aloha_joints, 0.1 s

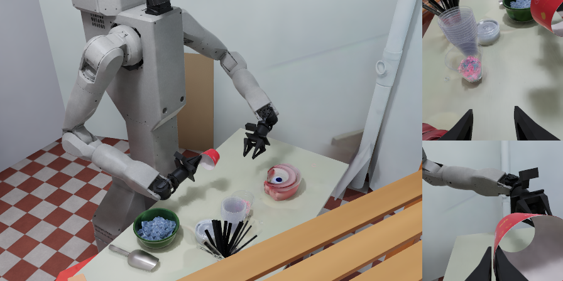R joints 27 -13 3 105 -25 14 77, 310 -65 180, 19 95 25, 98 -18 -4, 4. L joints 16 51 -43 -101 19 -3 51, 465 89 161, 3 -89 -46, -98 5 -17, 41. Camera 1080 -1144 1175, -45 69 -56, 84 55 0
[0.275, 0.887, -0.754, -1.758, 0.339, -0.045, 0.890, 0.46, 0.466, -0.222, 0.050, 1.831, -0.438, 0.249, 1.345, 0.04]

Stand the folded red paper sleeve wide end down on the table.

[0.181, 0.886, -0.727, -1.760, 0.437, -0.145, 0.845, 0.46, 0.466, -0.222, 0.050, 1.831, -0.438, 0.249, 1.345, 0.02]
